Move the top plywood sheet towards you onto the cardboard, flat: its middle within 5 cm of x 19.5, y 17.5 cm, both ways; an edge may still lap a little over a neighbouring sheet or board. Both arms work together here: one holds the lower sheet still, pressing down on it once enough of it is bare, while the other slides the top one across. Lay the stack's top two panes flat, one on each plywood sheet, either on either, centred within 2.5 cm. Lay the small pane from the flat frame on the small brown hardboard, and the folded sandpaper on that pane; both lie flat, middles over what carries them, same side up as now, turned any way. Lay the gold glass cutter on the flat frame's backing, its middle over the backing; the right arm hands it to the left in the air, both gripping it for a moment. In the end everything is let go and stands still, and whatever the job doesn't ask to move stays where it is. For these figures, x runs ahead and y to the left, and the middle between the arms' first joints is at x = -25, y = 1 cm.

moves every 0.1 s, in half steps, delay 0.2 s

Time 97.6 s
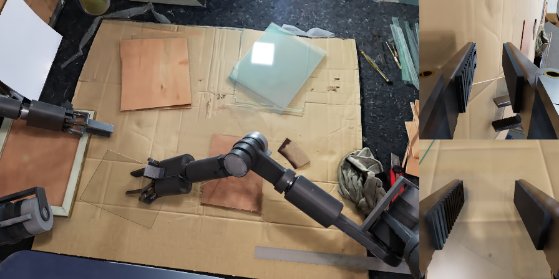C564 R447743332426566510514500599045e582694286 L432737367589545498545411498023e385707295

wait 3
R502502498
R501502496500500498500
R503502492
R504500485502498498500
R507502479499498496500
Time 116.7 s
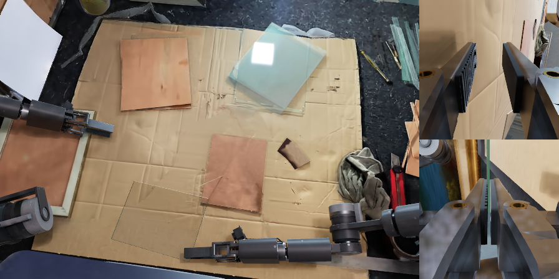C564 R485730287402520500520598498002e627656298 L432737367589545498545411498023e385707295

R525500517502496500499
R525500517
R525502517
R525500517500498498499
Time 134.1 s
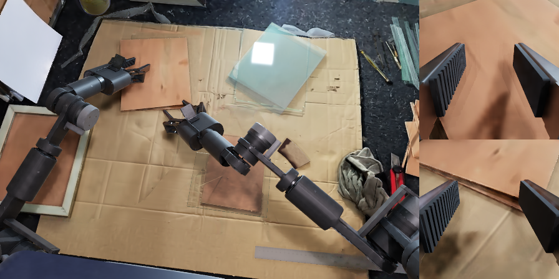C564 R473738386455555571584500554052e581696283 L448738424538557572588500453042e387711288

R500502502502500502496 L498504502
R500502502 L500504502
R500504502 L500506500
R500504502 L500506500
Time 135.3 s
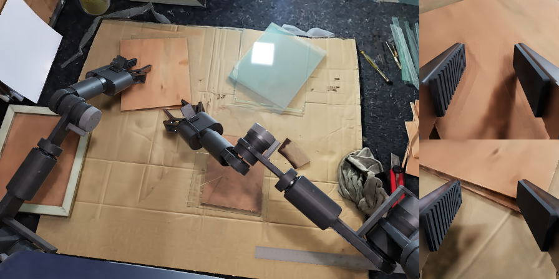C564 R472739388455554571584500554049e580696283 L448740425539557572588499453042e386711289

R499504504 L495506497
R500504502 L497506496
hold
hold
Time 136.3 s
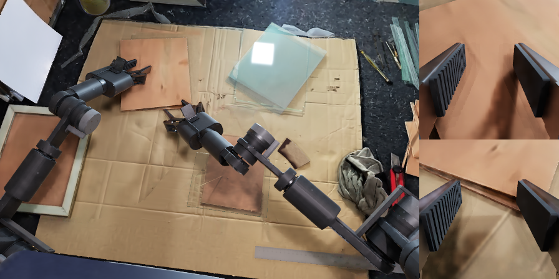C564 R472741389455553571584500554049e580696283 L448741424539557573588499453042e385711289

R502510498 L505498503
R502504498 L509496505
L513496504
L514498502
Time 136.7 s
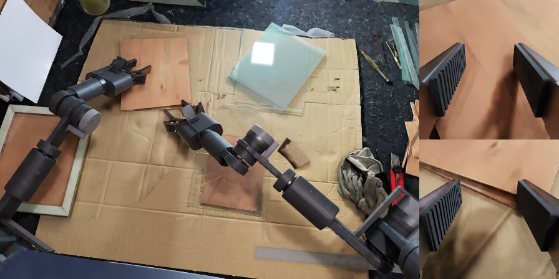C564 R472742390454553572584500554049e579696283 L448741425538557573588500453042e385711289

L518498502
L518498502
L523500503
L529500502
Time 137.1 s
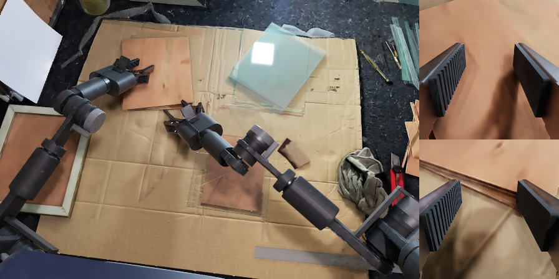C564 R472742389454553572584500554049e579697283 L451741425538557573589500454042e387711290

L529498502
L529498502e503496510
L529498502e501496510
L527498502
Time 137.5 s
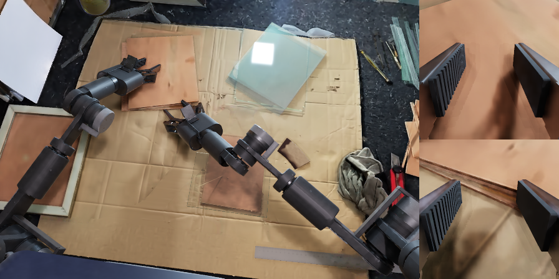C564 R472742389454553572584500554049e579697283 L456741426538557573589500454042e391711291

R498488500 L514488502
R500476500 L504474499
R500480502 L500478502e483496508
R500480502 L503478504e481496511
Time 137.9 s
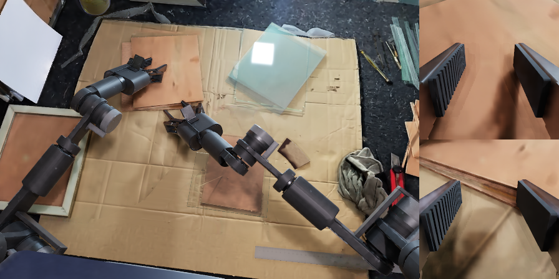C564 R472742389455554571584500554049e579696283 L459740426538558572589500453042e392710293

R500472502 L498474502
R498478502 L500478502
R498480502 L500478502
R500474502 L500474500
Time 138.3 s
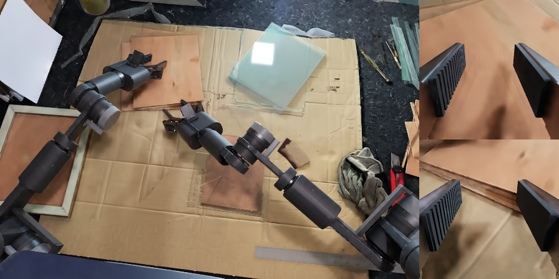C564 R472739388454554571584501554049e580696283 L460736426538558572588500453042e390709295

R501480504 L502480502
R501480504 L502480502e485494510
R500474500 L500472502e484494512
R500480502 L498480502
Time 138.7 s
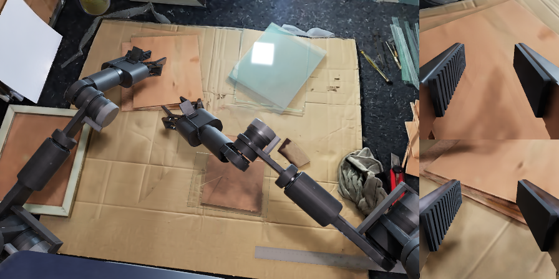C564 R472735388454554571584501554049e580695284 L460733426538558572588500453042e390708295

R500492502 L500490502
hold
hold
hold
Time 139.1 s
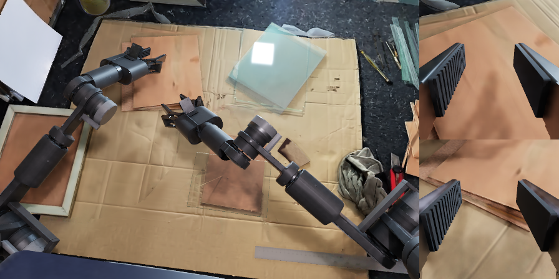C564 R472732388454554571584501554049e580694285 L460729426538558572588500453042e386707298

L443514526502494500500e472498502
L328536572500484500500e413488510
L295534579500482502500e399480514
L383510542501490504500e445488508
L467500509
L498498500
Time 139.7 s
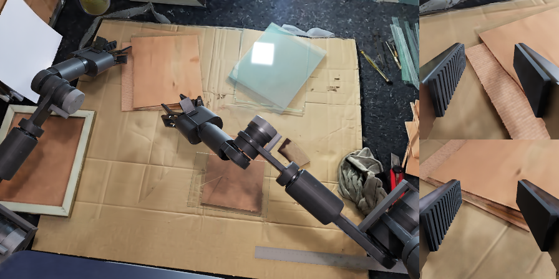C564 R472732388454554571584501554049e580694285 L432734437532557576592500461042e375705299

hold
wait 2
R498502512e494498503
R490508542502498500500e478488513
R486512573502496498500e459476524
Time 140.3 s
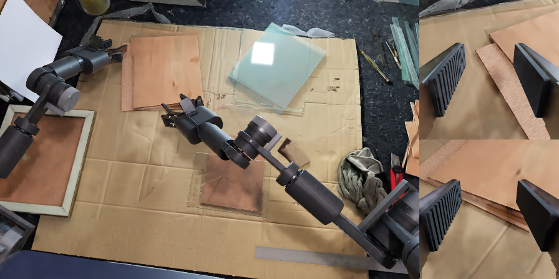C564 R472732389454554571584500554049e580694286 L430734437531557576592500462042e373705299

R484514587e444468532
R485512585498500502500e442464530
R487508568e451468525
R494504541e468478517
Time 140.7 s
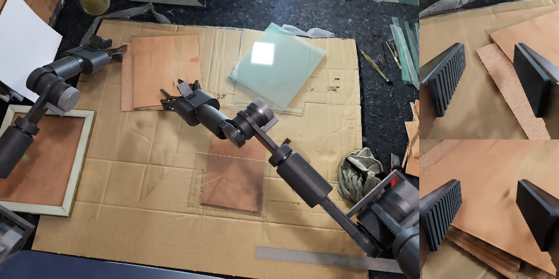C564 R469735404453553570583499556049e572690290 L430734437531557576592500462042e373705299

R496504515e487490506
R496500503
hold
hold
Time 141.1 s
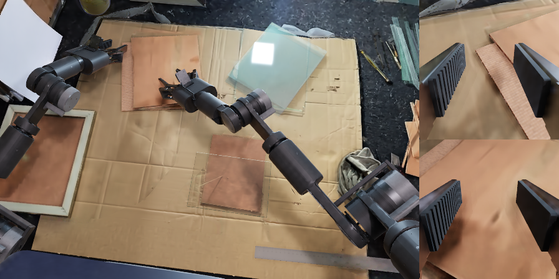C564 R468736411453553570583500556049e566685293 L430734437531557576592500462042e373705299

hold
R498504502500500500474 L505506505500500500480
R497510506500500500474 L507512509500500500480
R497510506500500500484 L507512509500500500487
R497508505 L505512509
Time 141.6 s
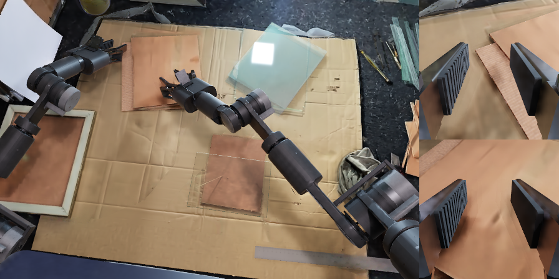C564 R468736412453553570583500556030e566685293 L431735438531557576592500462028e374704300

R498504502 L503506506
R498504502500500500479 L503506504500500500479
R496506503500500500479 L505508505500500500479
R496508503500500500489 L505508507500500500489
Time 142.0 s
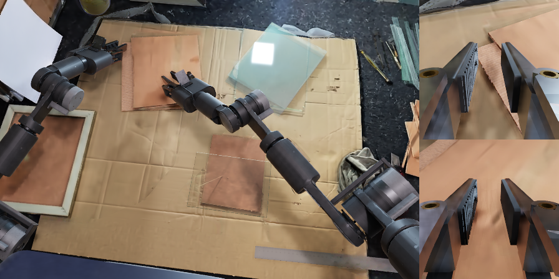C564 R467738412453553570583500556017e564684294 L431737440532557576592500462016e375704300

R496506503 L505506505
R498504502 L505506505
R498504502e503488510 L503506506
R499504504e503488510 L503506504
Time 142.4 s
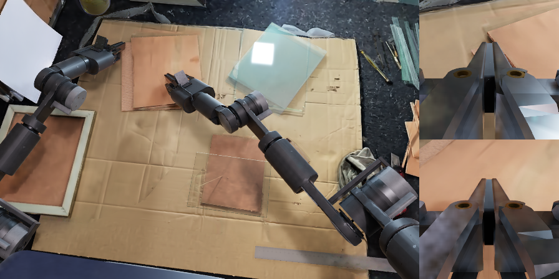C564 R467739413453553570583500556000e563684294 L432738441532557576592500462000e376704301

R501502504 L502504502
R500504500 L500502502
R500504500 L500504502
R500506500 L500504500
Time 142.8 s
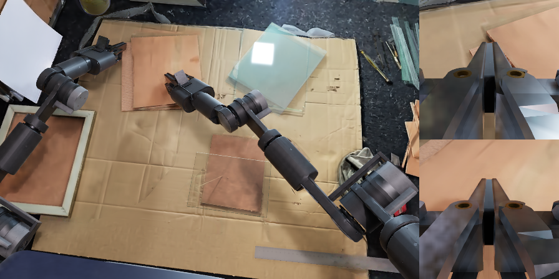C564 R467740414453553570583500555000e563682295 L433739441532557576592500462000e377704301

R500506500 L500506500
R498506500 L500506502
R498504500 L502504500
R498504500 L500504500
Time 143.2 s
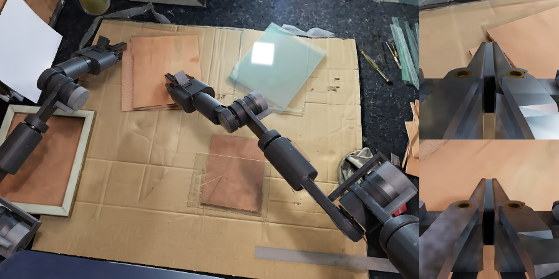C564 R467741414453553571583500555000e563682295 L433740442532557576592500462000e377704302

hold
R502504498 L500504500
R502504498 L500504498
R502504498 L500504498
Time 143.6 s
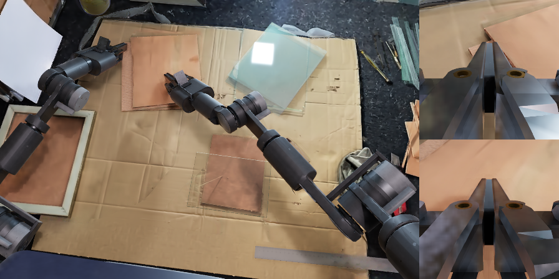C564 R466741414453553571583500555000e562682295 L433741442532557576592500461000e377704302

R502504498 L500504498
R502506498 L500504498
R502504500e505494505 L500504498
Re505494505
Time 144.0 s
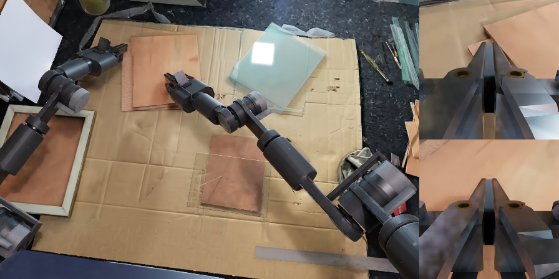C564 R466741414453553571583500556000e562682295 L433741442532557576592500461000e377704301

hold
hold
hold
R500500498
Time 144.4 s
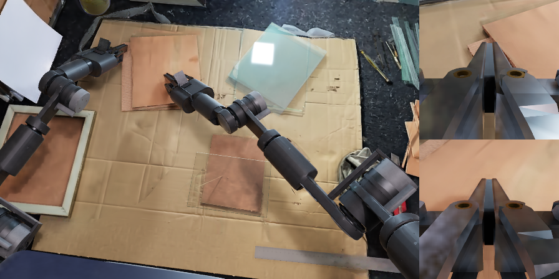C564 R466741414453552571583500556000e563681296 L433742441532557576592500461000e377704301

R498498498
R499500492
R500500486
R501502480
R500502474
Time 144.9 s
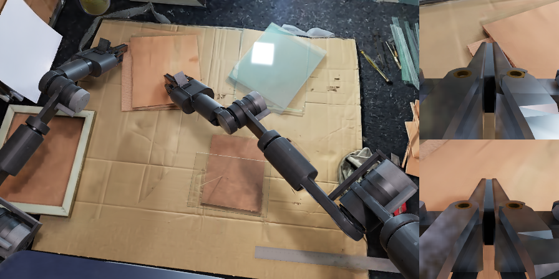C564 R466741414453552571583500556000e563682296 L433742441532557576592500461000e377704301

R500500474500498502500
R502502473
R504502471500498500500
R500502470
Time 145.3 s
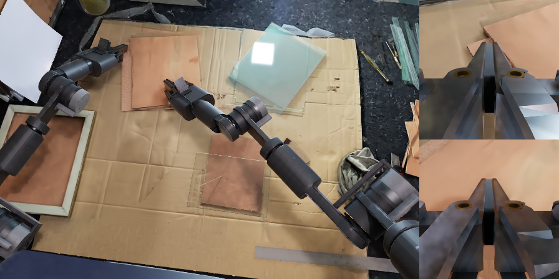C564 R466741408452552571583500556000e567686292 L433742442532557576592500461000e377704301

R500502472500498500500
R499502480e516504498
R499502480500498500500e516502500
R497500476
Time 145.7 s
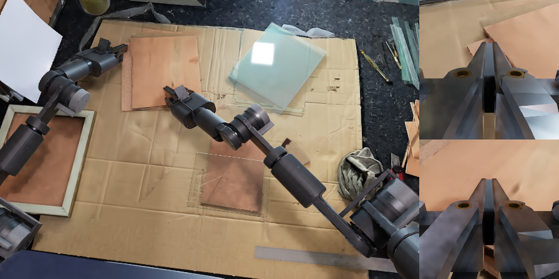C564 R466741403451552570582500557000e570690290 L433742442532557576592500461000e377704301

R496502472500496500500
R494500471
R500502482
R495502480
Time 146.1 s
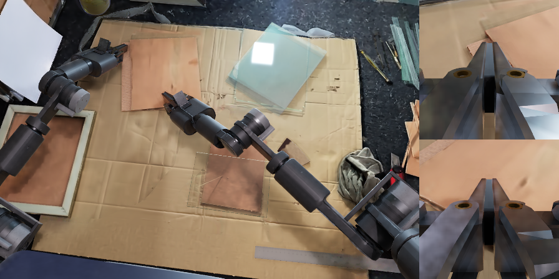C564 R466741397449552569581500559000e573691288 L433742442532557576592500461000e377704301

R492500475500496500500
R490502471
R492502473
R491500479500498500500
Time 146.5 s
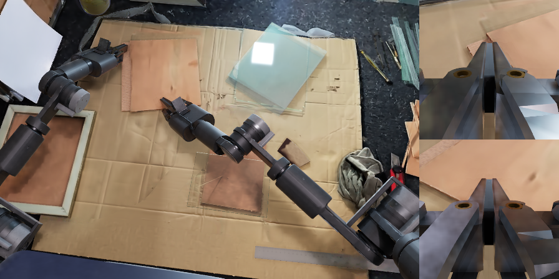C564 R465741393448552568580500561000e575693286 L433742442532557576592500461000e377704301

R491500479
R491500477500496500500
R486502474e508502497
R491502475500496500500
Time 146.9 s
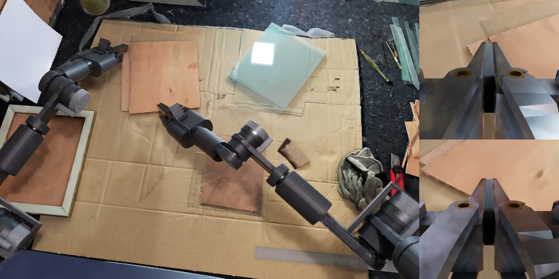C564 R463741388447552567579500562000e575695284 L433742442532557576592500461000e377704301

R491500479
R491500481500498498500
R489500475500496498500
R486500474
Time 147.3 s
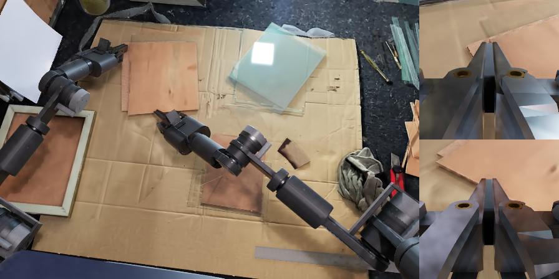C564 R461742383446552566577500564000e577696284 L433742442532557576592500461000e377704301

R488502473498496500500
R489500479
R492498485
R491500479500498498500
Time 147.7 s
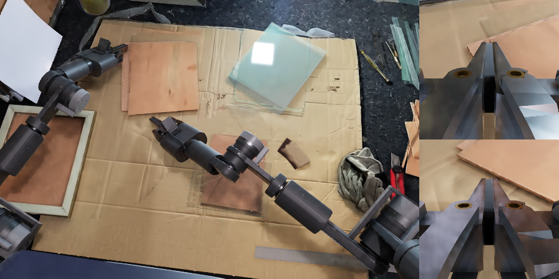C564 R458742378444553564575500566000e577697282 L433742442532557576592500461000e377704301

R491500477498496498500
R491500481
R492498487500498500500
R492498485
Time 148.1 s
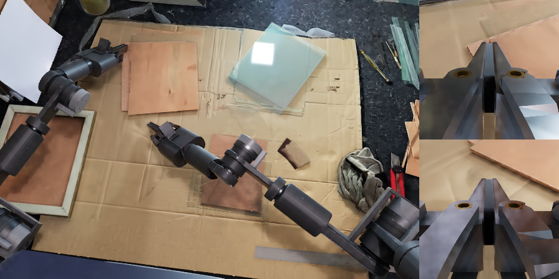C564 R457742374444554562574500567000e577697282 L433742442532557576592500461000e377704301

R494500489500498498500
R497488492
R498474498
R498480500
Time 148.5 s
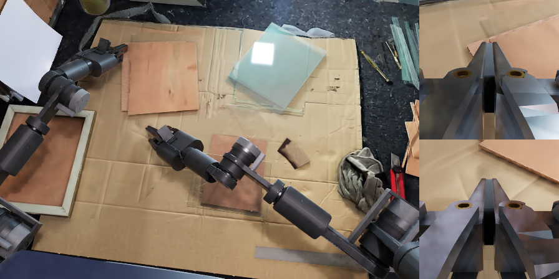C564 R456742371443555561573500568000e577698281 L433742442532557576592500461000e377704301

R498478502
R500474500
R500480502
R500492502
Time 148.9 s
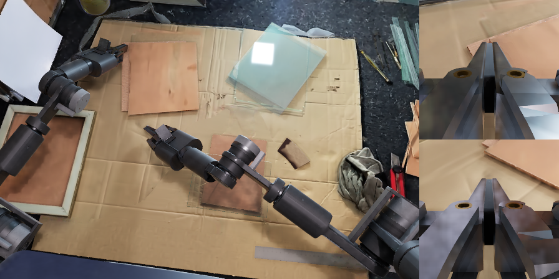C564 R455739370443556561573500569000e577697282 L433742442532557576592500461000e377704301

hold
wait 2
R501496522e492498503
R508492574502506502500e473492510
R522490628504512501500e452484515
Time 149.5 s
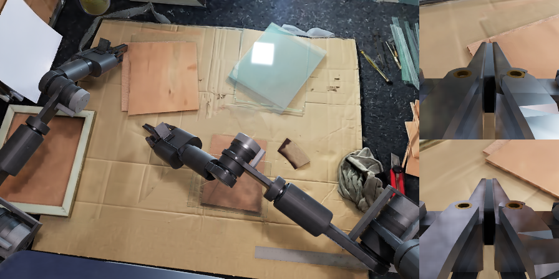C564 R455737371443556561573500569000e576696283 L433742442532557576592500461000e377704301

R530492647504514501500e436478519
R535504637501516504500e436474519
R528508601497514506500e444474516
R518514556496510503500e463482509
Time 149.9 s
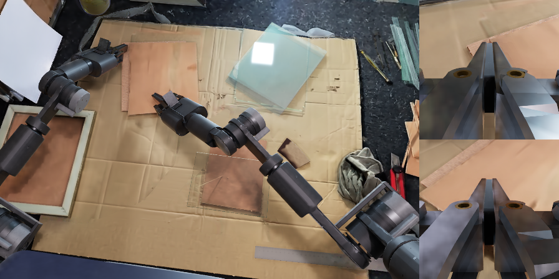C564 R461736397448553567578498563000e567693286 L433742442532557576592500461000e377704301

R505504522e482492504
R496500503
R500500500
hold
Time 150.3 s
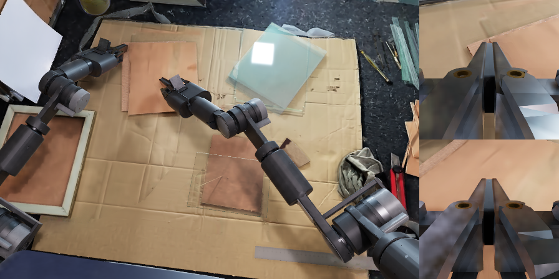C564 R464737408451553569581500558000e560690287 L433742442532557576592500461000e377704301

hold
R500508500
R500516500
R500516498
R500514498
R500516500e507492509
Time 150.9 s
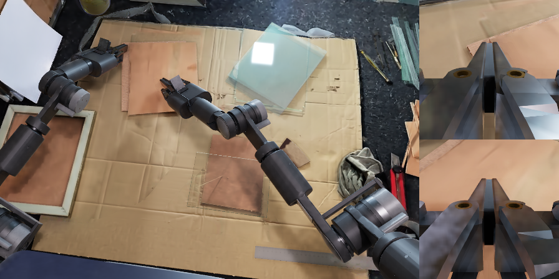C564 R464738408451553569581500558000e560690287 L433742442532557576592500461000e377704301

R500518500e510490511
R500516498
R501514496
R503508490
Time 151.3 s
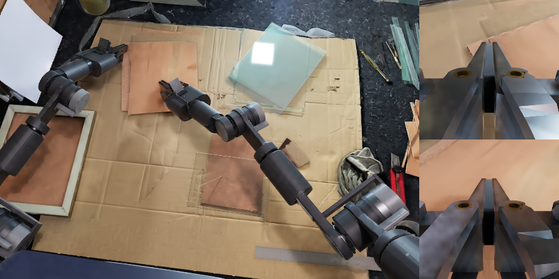C564 R463741408450552569581500558000e561689288 L433742442532557576592500461000e377704301

R502502486
R501502478500498500500
R502504471e525512492
R502504471500498500500e525512492
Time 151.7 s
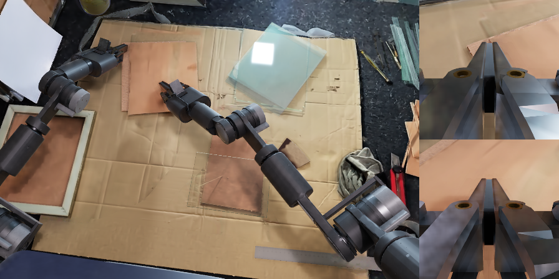C564 R463741406450552570581499558000e562690288 L433742442532557576592500461000e377704301

R500502474500496500500
R498502472
R498504470500498500500
R498502470500496500500
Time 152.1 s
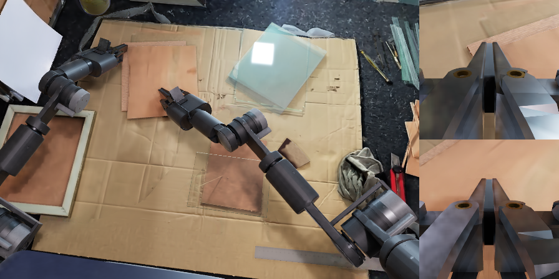C564 R463741401449552569580500560000e566693286 L433742442532557576592500461000e377704301

R499502478
R497504478
R494504473498498500500
R492502469498496500500e516506496
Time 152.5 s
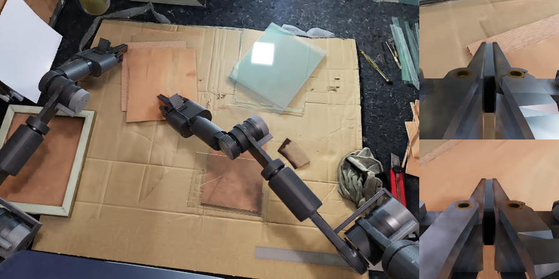C564 R462741396448551568579500561000e568696283 L433742442532557576592500461000e377704301

R492502473e516504496
R495502478502496498500
R493502477
R492502475500496500500
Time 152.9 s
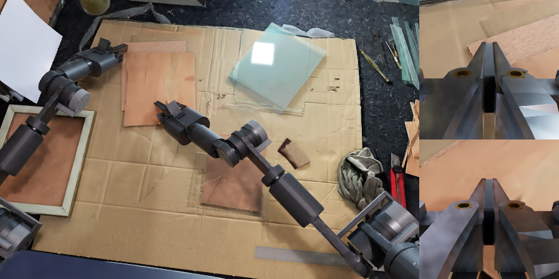C564 R461741390446552567578500563000e570697281 L433742442532557576592500461000e377704301

R490502471
R492502473500496500500
R491502475
R493504479
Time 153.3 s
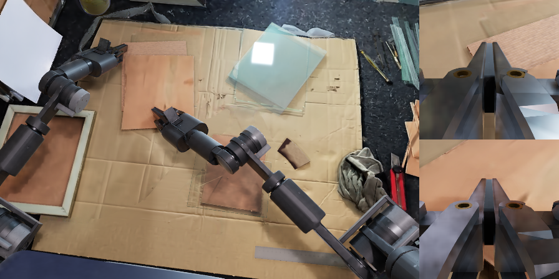C564 R459741386445552566576499565000e571699279 L433742442532557576592500461000e377704301

R490502473498496500500
R488502471e508502499
R491502475500496498500
R491502477
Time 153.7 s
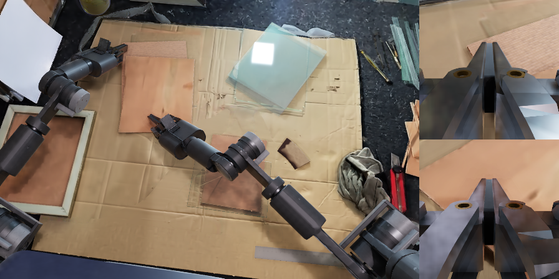C564 R457741379443552564575500567000e572700277 L433742442532557576592500461000e377704301

R493500479498498498500
R493500477
R491500479500496500500
R491502479
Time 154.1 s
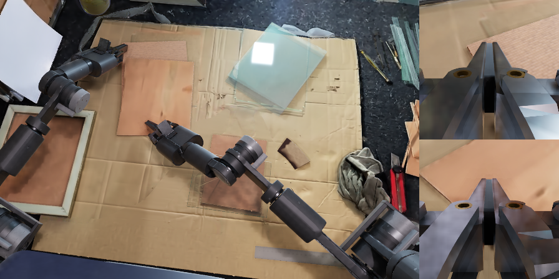C564 R455742375443553562573499568000e573701277 L433742442532557576592500461000e377704301

R496500482498498498500
R494500483
R494498487500498498500
R497488492e505494509
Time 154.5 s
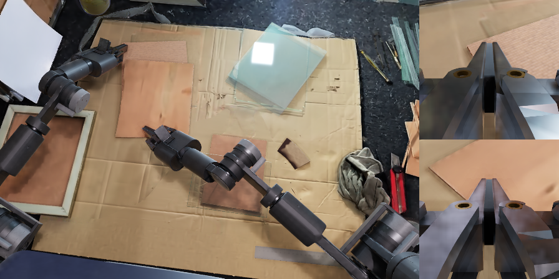C564 R454742371442554560572500570000e573701276 L433742442532557576592500461000e377704301

R500476498
R500484498
R498480502
R500476500
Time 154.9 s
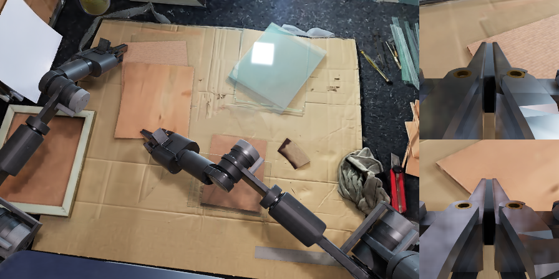C564 R453740368442556559571500570000e573701276 L433742442532557576592500461000e377704301

R500482500
R500494500
hold
hold
